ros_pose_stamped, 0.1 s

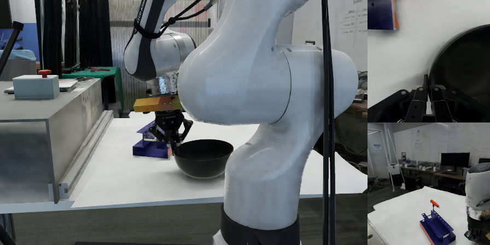R 412 161 57, -3 -17 -98, -18 -97 18, 5. Camera -444 99 358, 97 4 -25, 4 -100 0
pose: {position: {x: 0.4125, y: 0.1605, z: 0.0566}, orientation: {x: 0.992, y: -0.092, z: -0.006, w: 0.088}}
gripper: {position: 0.0049}

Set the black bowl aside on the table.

pose: {position: {x: 0.4123, y: 0.1616, z: 0.0569}, orientation: {x: 0.992, y: -0.090, z: -0.007, w: 0.088}}
gripper: {position: 0.0044}
